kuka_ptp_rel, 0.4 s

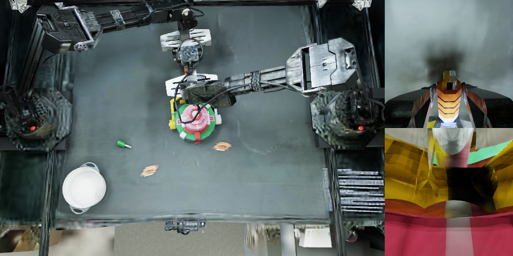R joints -2 32 1 -37 58 103, 121 1 33, 52 5 -85, -11 99 -1, 24. L joints 29 40 -16 -15 70 -63, 191 9 28, -23 -8 -97, 12 -99 5, 33. Camera -264 -1 990, 24 0 -97, -1 -100 0

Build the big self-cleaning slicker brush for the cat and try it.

R: PTP_REL {A1 -0.01, A2 -0.11, A3 0.08, A4 0.06, A5 0.03, A6 0.00}
R: GRIP(0.0)
L: PTP_REL {A1 -0.07, A2 -0.24, A3 -0.14, A4 -0.10, A5 0.40, A6 0.31}
L: GRIP(54.1)
